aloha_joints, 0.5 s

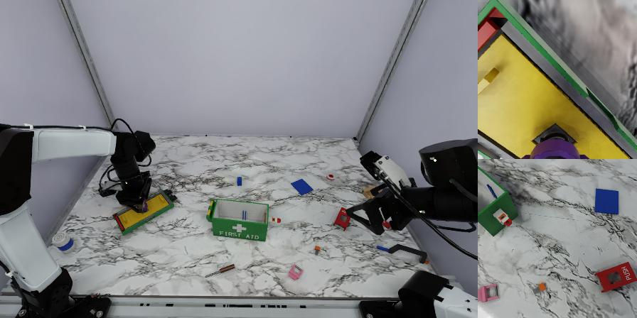R joints 34 37 53 -61 -2 -2, 162 -285 236, 58 43 -69, 60 -80 -1, 95. L joints -19 101 68 -57 0 -107, 292 300 60, 1 0 -100, 100 -2 1, 49. Camera -175 -1 643, 76 0 -65, 1 -100 1
[-0.324, 1.754, 1.186, -0.997, 0.008, -1.873, 0.51, 0.596, 0.643, 0.923, -1.061, -0.043, -0.030, 1.00]

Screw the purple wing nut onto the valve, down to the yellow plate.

[-0.326, 1.767, 1.174, -0.983, 0.013, -1.865, 0.06, 0.596, 0.643, 0.923, -1.061, -0.043, -0.030, 1.00]
